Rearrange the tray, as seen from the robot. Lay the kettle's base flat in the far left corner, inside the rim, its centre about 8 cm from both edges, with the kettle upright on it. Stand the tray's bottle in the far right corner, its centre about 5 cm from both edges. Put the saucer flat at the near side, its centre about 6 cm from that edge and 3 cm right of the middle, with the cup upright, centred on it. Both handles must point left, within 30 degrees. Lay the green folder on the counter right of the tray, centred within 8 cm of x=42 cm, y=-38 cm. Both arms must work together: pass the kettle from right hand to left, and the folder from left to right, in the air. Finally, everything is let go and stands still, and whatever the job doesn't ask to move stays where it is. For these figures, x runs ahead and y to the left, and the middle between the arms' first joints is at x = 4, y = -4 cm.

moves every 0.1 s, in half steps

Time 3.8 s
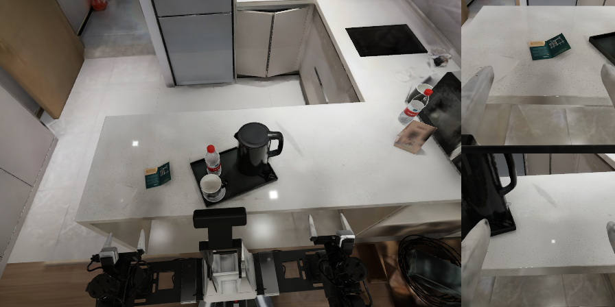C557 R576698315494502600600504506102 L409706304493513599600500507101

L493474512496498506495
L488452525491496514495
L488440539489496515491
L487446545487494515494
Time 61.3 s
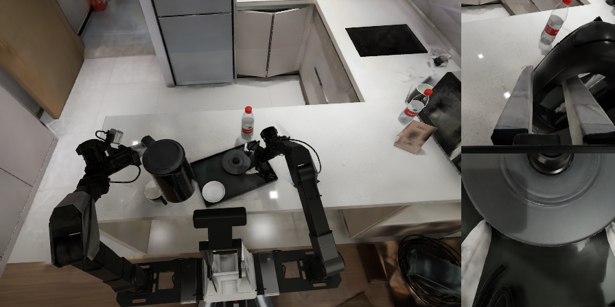C557 R514752397435576506509500600100 L425676375564527572576465445029

R429502478500490498500
R431502476498490498500
R431504476498488498500
R431502478498490498500
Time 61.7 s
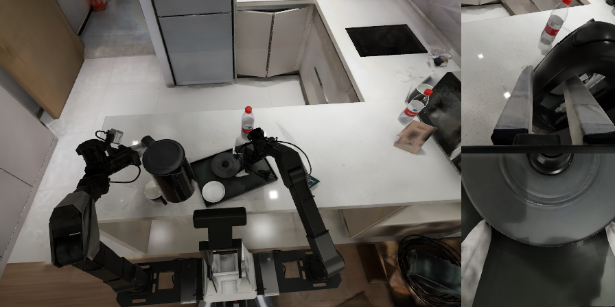C557 R501752394436577502503500600100 L425676375564527572576465445029

R447504481498494500500
R463504484
R483502491
R492502496
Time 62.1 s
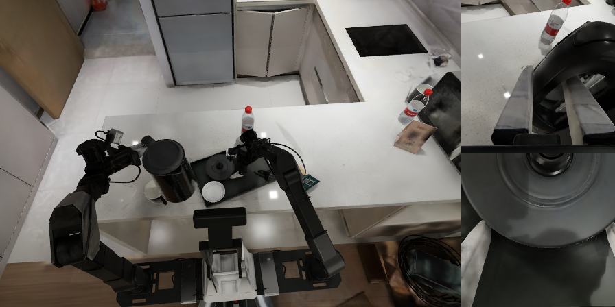C557 R496752392436577500501500600100 L425676375564527572576465445029

R504478492498504500500
R515456489496508502500
R511456483492518504491
R503470480488530507491
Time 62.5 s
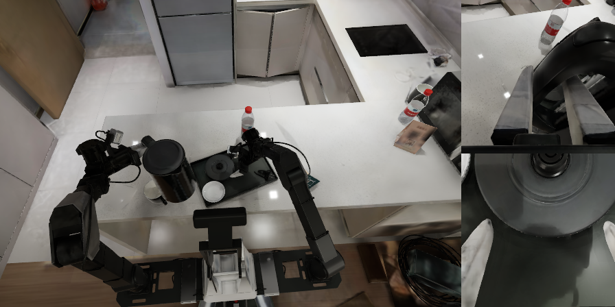C557 R497746390435576504512506599094 L425676375564527572576465445029

R498488472486532507488
R496500466484530505492
R492498465484528505490
R494496468486530505493
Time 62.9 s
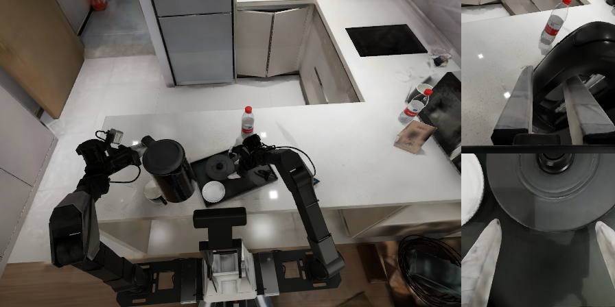C557 R497746385433574510535518592081 L425676375564527572576465445029

R494494472488530505489
R494494470486530505492
R494496470486530505490
R492496469486530505493
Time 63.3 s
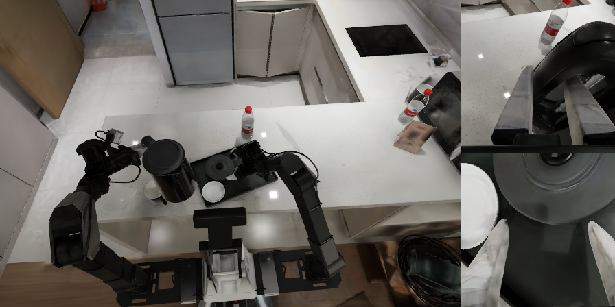C557 R496745380435573518555530578068 L425676375564527572576465445029

R492496469486530507489
R492494471488530507492
R494494472486530505490
R492494469486528505493
